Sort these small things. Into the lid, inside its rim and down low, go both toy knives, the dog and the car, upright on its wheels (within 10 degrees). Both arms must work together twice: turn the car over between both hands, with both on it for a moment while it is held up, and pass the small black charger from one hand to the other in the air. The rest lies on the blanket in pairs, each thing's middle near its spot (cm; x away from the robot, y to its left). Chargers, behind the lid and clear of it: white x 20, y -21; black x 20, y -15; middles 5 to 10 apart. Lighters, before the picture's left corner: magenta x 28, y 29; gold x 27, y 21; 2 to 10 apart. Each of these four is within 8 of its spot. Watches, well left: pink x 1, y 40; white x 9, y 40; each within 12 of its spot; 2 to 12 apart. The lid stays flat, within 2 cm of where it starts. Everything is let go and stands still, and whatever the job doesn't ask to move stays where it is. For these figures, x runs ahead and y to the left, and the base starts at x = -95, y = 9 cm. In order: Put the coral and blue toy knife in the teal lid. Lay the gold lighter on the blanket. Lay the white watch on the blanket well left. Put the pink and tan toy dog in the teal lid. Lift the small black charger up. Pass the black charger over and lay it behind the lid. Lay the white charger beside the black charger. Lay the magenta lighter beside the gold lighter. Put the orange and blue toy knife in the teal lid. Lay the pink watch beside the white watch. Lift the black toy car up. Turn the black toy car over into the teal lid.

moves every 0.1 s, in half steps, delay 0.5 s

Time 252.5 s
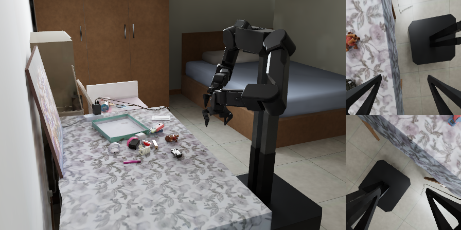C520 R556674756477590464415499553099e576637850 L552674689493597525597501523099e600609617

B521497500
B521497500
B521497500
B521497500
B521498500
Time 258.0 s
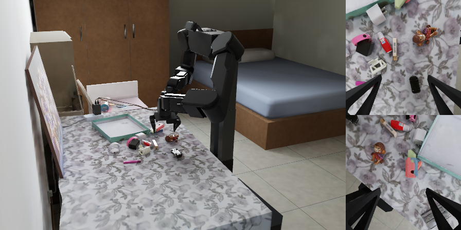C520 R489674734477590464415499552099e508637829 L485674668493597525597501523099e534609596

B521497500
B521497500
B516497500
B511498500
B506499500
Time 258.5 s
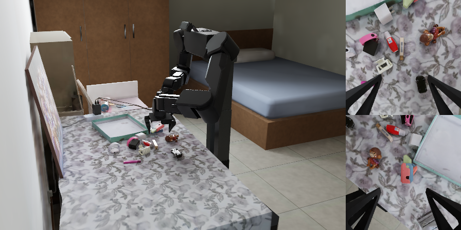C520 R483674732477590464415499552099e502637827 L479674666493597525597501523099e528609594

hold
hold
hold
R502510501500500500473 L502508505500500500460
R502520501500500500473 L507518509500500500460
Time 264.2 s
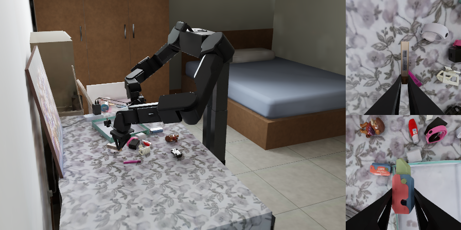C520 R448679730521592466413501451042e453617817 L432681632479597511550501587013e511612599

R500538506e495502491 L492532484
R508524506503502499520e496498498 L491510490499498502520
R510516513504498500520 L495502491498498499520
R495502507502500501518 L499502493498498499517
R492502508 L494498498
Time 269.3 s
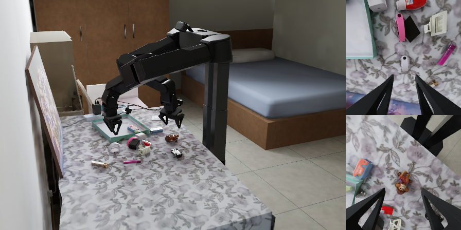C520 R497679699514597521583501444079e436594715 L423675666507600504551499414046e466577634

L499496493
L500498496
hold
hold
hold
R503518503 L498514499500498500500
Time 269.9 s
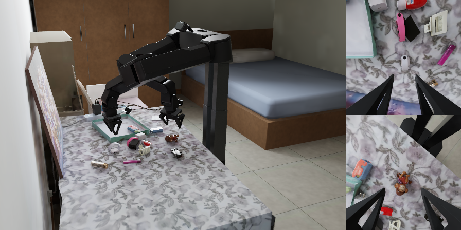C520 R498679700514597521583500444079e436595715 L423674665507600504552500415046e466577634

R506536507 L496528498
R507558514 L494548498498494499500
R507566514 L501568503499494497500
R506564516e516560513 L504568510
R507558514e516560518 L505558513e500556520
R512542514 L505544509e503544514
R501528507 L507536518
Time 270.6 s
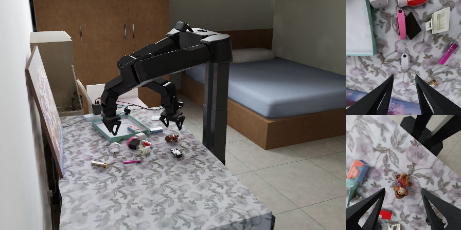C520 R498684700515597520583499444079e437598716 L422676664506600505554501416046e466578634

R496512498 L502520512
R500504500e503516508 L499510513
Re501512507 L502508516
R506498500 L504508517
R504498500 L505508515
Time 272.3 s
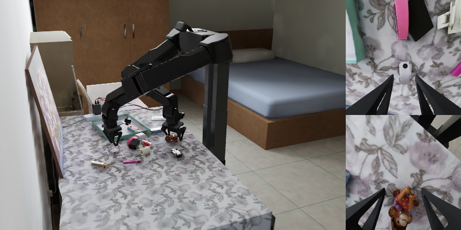C520 R500699704513597521583501444079e441611720 L423689665507600505556501417046e467589637

hold
R500500500499500502460 L500502500500500500460
R498500499499500502460 L500502500500500500460
R503500499500500500460 L502502501500500500468
R504500502501500498460 L502502501500500500482
R504500502501500498460 L502502501500500500482
R502502501500500500460 L502502501500500500482
R500502500500500500460
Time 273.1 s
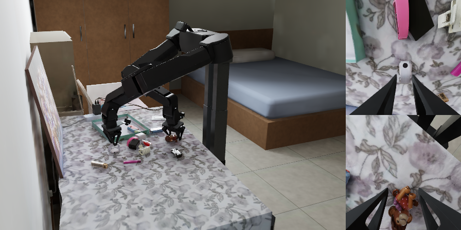C520 R500698704514597521582501443055e441611720 L422689665507600505556501417025e467589637

L504502502
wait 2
L504502502
L504502502
hold
R502480501 L503482499
R500460500 L501462498
R499424497 L502424494
R489402500 L498392480
R446408499493506501490 L513398443500494504490
R413426505495514502490 L540426421501492503490
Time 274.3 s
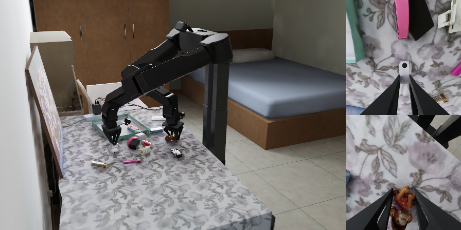C520 R500698704514597522582501443043e440610720 L422689665507600505556500417018e467588636

R384458518498528506490 L563464407503488499490
R376480517495534507490e443414584 L569482403502484501490
R382492522498538504490e455426585 L565484403502484501490
R364496523502538510490 L567486409504484500490
R362500518501542509490 L566488406502482501490
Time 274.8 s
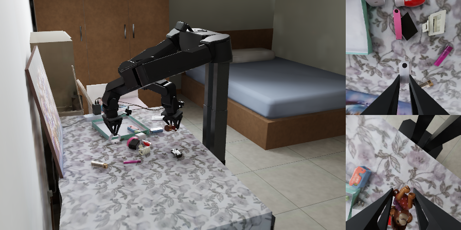C520 R496682705516596522580500440043e434603725 L426674660506600504557500418018e470579627

R361500522501542509490 L566488404502482501490
R360498517501542507490 L566488406502482501490
R360498519501542507490 L566490404502482501490
R358506518501540507490e495480559 L565496403502482501490
R359512521502540505490e498492551 L567504398500482500490
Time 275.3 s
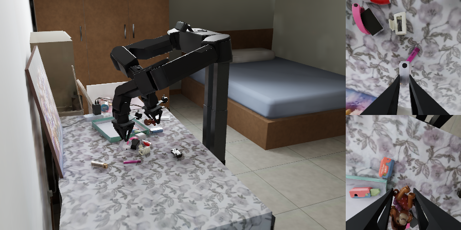C520 R471677710522596515559499419043e423588746 L442672636506600504568499427018e487576605

R376538515502534505490 L555530410497488501490
R391562512501524507490 L547556424497490501490
R437578515503514503490 L535574454499492497490
R468584519506508502490 L527576466498494495490
R492562503 L510552476
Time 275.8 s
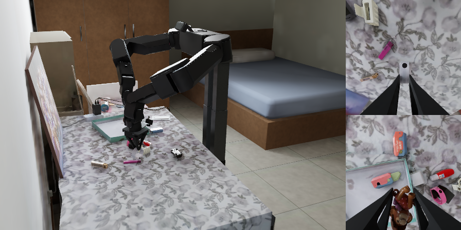C520 R443678715526596508531500405043e420582761 L458673613505600507578501438018e505575591

R496540494e509542489 L500534485
R492518492501498503526e506526496 L491514496499500502520
R498506488498502499526 L493506495499500502520
R492498492499502502523 L495504496497500501517
R492498492499502502505 L496500498
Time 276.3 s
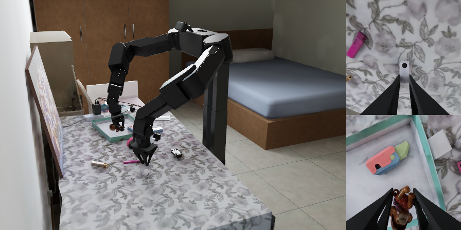C520 R426693718526597504516500401043e421588764 L467687602505600508581501442018e511580588

R494498493 L494498499
R493498495 L494498499
R493498495 L494498499
R493480495 L494478499
R493462495 L494458499
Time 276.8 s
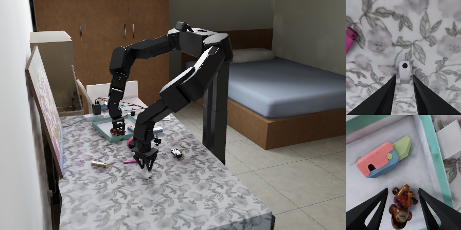C520 R426697718525597505517501401067e422592763 L467690601504600507582501442036e511583589

R493430491 L485426515501498503525
R488400488 L476402531503498503525
R483396489 L466414566507494503514
R491408490 L455434592509490504500
R499432493 L449462611510490502500e471524516
R496444494 L443476624512490503500
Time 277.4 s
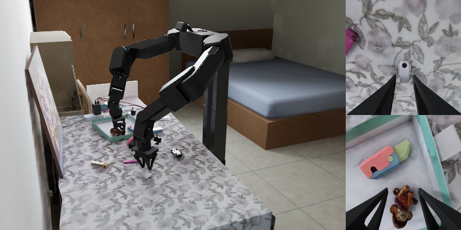C520 R427694718526596506516502401067e421591763 L468688601506600506582498442041e510582589

R495466496 L452494629515488500500
R495480496 L455496616512486497500
R497488497 L449494609512484498500e443532541
R497488497 L447494605511482500500e439518546
R497488497 L450496592503484497500
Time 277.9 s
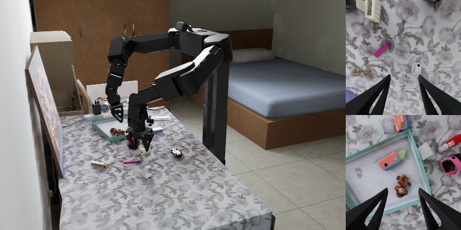C520 R425676717525597505516501401067e420579767 L460672618505599510588500452060e508578590

R496490498 L451498594506484496500
R496492498 L459514587505490498500
L471528573503494497500
L488538543
L498538521
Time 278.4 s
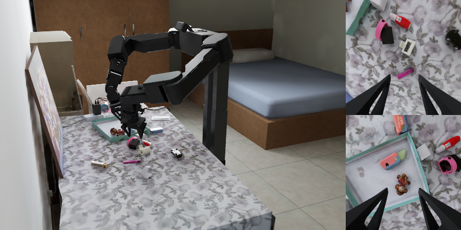C520 R425673717525597505517501401067e420577768 L451671649507598521593501464060e496589599

L500524500
L499508497
L494500498
L494500498
L494500498
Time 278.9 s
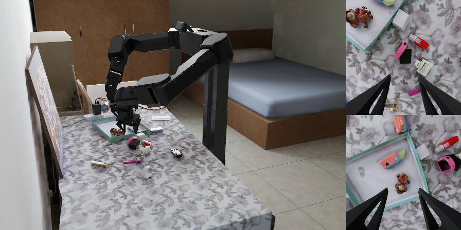C520 R425673717525597505517501401067e420576768 L444676667507597525595501470060e486594610

L494498498
L494498498
L494498498
L494498500
L494498498
L496498500
L496498498
L496498498
L496498498
L496498498
L496498498
L496498498
L496498498
hold
L498518504
L500534511499496502500
L505554519501494498500
L518572523502494494500
L514570519500494496500
L513560514
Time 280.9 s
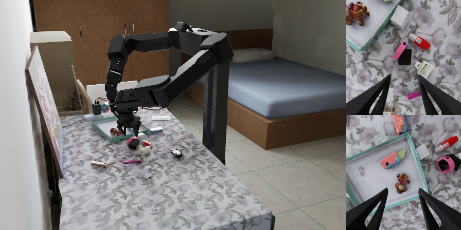C520 R425672717525597505516500401067e420576768 L444679667507597525596501471060e485597611

L508542512
L509532510
L507520503
L506510500
L506506500
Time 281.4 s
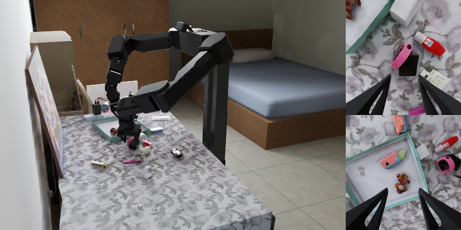C520 R425672717525597505516500401067e420576768 L443691671505597524597501474060e485604616

L506506502
L506506502
L506506502
L506506502
L506506502
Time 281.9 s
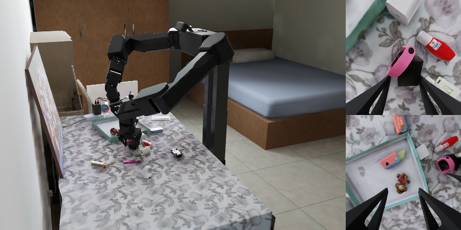C520 R425672717525597505516500401067e420576768 L444696672506597524597501475060e484607618

L506504502
L504502502
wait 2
L502500501502500501460
L502500501502500501460
L503500499500500500460
L503500499500500500460
L502500501500500500460
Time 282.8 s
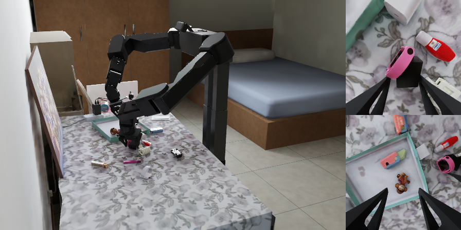C520 R425672717525597505516500401067e420576768 L444696672506597525597500475060e484607618

L503500499500500500460
L502498496
L501498492
L500498480
L498498469
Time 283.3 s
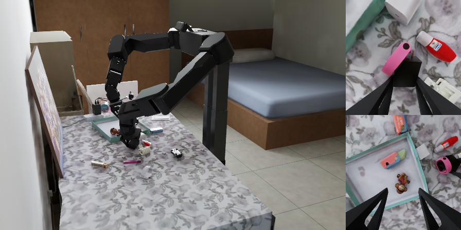C520 R425672717525597505516500401067e420576768 L444697672506597525597501475044e484607618

L496496459
L494498448
L493496440
L490490441494496500490
L491480450496496500490
L489468460
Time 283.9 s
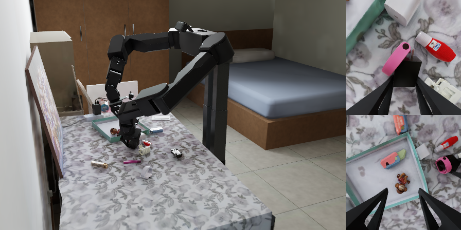C520 R425672717525597505516500401067e420576768 L444696672506596527596502473044e484607618

L488452471
L490442478
L487440490
L488444493
L492462492
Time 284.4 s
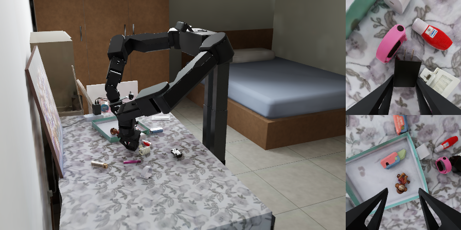C520 R425672717525597505516500401067e420576768 L444696666507596526596500474043e485605616

L493476491
L493484491
L492484492
L493484491
L493484491
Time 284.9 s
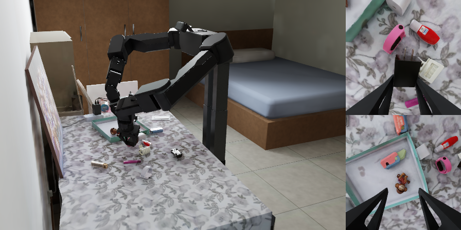C520 R425672717525597505516500401067e420576768 L444688663507597524597499475043e486600612

L492484492
L493484491
L492484492
L493484491
L493484491
L493484491
L493484491
L493484491
L493484491
L492486492
L494490498
L498496499
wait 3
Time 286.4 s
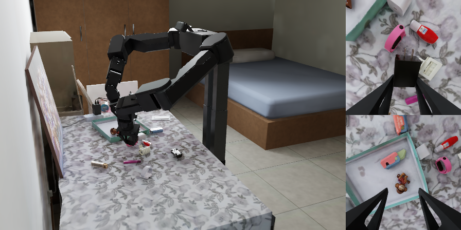C520 R425672717525597505516500401067e420576768 L444686662506597525597500475043e487599611

R503494497493502495500 L498492499506500507490
R509488493487504490500 L498484499512498512490
R515478491477508482500 L502476496518496519490
R522472490470510474500 L504474500525494524490
R524470490467512471500 L512470512532494527490
R527472492468514469500 L523478518535496526490
R536480491467512466500 L528478525536498524490
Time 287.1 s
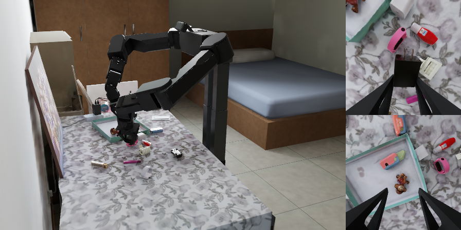C520 R425671716527596502516497401067e420576770 L443684662504596528597503475043e489599609

R537482490467512466500 L523476527535496526490
R534482491468512467500 L522480529535496526490
R533482488469510465500 L526484531536496524490
R531484487469510465500 L528486531536496524490
R528488486471512466500 L528486531536496524490
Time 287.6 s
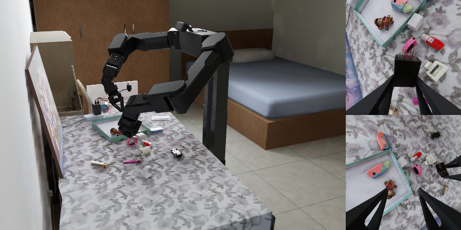C520 R429661711547584471503466406067e422576784 L441675663479583551593532486043e503599598

R523492486472514464500 L527488533536494524490
R521498485472512464500 L525492532534494523490
R526506480476510468500 L527494533534496523490
R528510475481510473500 L525492534536496524490
R532514470490506483500 L525496532536496524490
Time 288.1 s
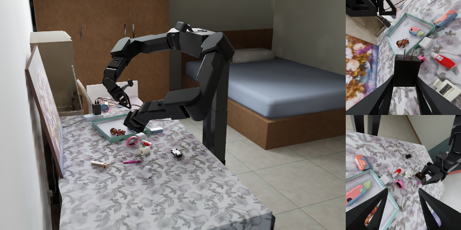C520 R438653706564556447485442420067e425583793 L443668668459558571583556502043e517605593

R533520468497502492500 L522498535536496524490
R526514474 L518500540536496522490
R517510485 L514500543536496522490
R512510492 L513506536532498518490
R511510494 L511508531526498515490
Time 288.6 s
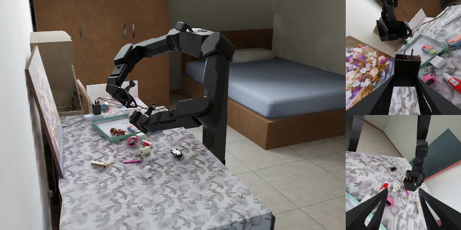C520 R446648701570520431459432439067e429593796 L447660676445516582564571529043e528617595

R509508493 L506510522519496510490
R507508494 L506510522515498506490
R507506494 L505514515508498501490
R507508494 L502514512
R507508494 L501514509
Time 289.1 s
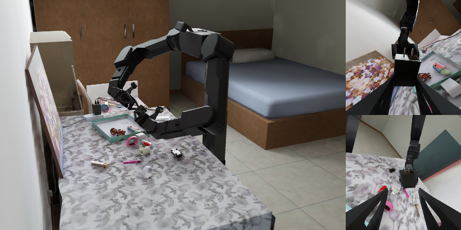C520 R448649698570518431458432440067e429596795 L451654683445478580546571552043e532629602

R507508494 L502514510
R507506494 L502514510
R507506494 L502512510
R506506496 L502512510
R503506497 L503510508
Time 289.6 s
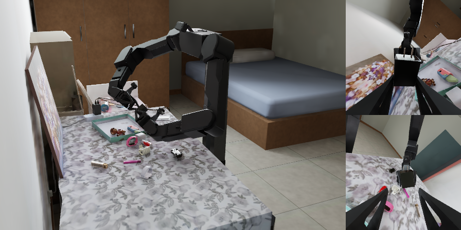C520 R448649698570518431458432440067e429596795 L452654685445468577542570558043e533633606

R503506497 L501508507
R503506497 L501508507
R505506498 L502506505
R505506498 L500506504
R503504499 L500506504
L500504504
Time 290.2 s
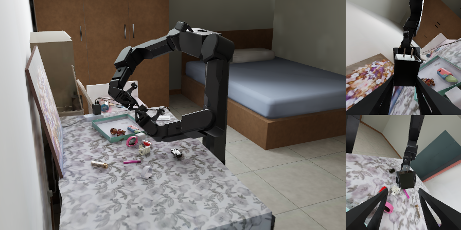C520 R449649698570518431458432440067e429597794 L452655685445468577542570558043e533634607

L502504505
L502504505
L502504505
L502504505
L502504505
L500504504
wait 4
